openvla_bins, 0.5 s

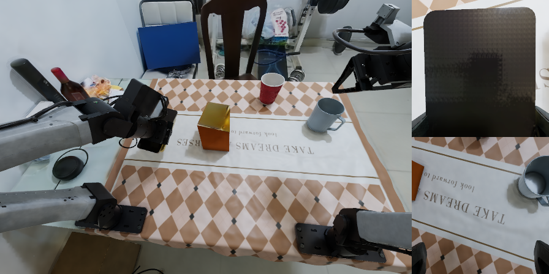R 327 -111 387, -16 18 97, 98 -11 19, 88. L -154 -26 574, 11 0 99, 96 27 -11, 77. Camera 552, -5 -58 -81

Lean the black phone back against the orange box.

90 131 134 126 89 108 210 159 127 96 168 144 184 155
